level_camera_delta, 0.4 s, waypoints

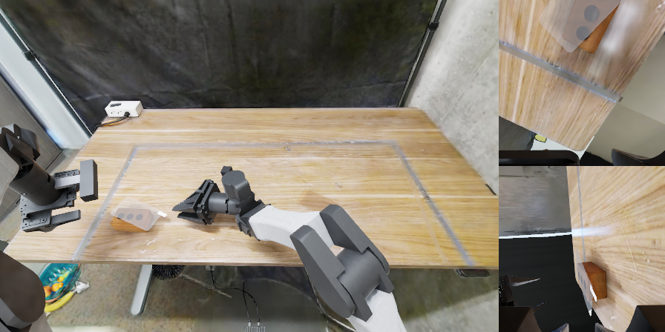R -203 550 347, -94 23 27, 21 97 -8, 29. L -491 477 299, -16 97 18, 33 22 -92, 74. Camera 627, -1 73 69, 100 2 0

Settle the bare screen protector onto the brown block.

done
